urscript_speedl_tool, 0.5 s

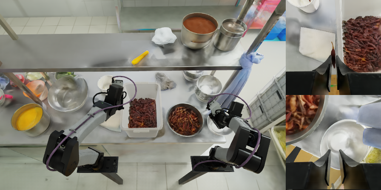R 425 951 412, -13 83 54, 80 -24 56, 18. L -152 840 482, 3 70 71, 100 3 -7, 9. Camera 1087, -1 84 54, 100 2 0

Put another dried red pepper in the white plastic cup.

speedl(in_tool([0.088, -0.098, 0.016, -0.10, -0.10, 0.46]), a=5) # right
rq_move(185) # right
speedl(in_tool([-0.012, -0.119, 0.081, 0.03, 0.03, -0.03]), a=5) # left
rq_move(237) # left
